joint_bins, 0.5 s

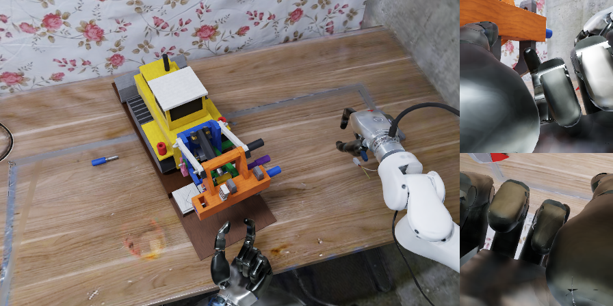R joints -73 -48 -11 -130 -51 -52 19, 530 -336 130, 56 29 -78, -76 55 -35, 33, tips 50 -132 244, 52 -176 243, 48 -134 149, 70 -130 139, 78 -143 115. L joints 68 39 51 -103 -125 5 -26, 379 -20 138, 75 -19 63, 6 -93 -36, 32, tips -27 136 239, -26 176 239, -7 147 143, 14 148 139, 24 161 123. Camera 64 92 893, 54 -16 -83, -29 -96 0

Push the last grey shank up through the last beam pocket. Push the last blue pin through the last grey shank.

161 137 129 160 142 114 153 96 128 128 128 128 128 128 128 128 128 128 128 128 128 128 128 129 152 123 125 156 122 116 95 128 128 128 128 128 128 128 128 128 128 128 128 128 128 128
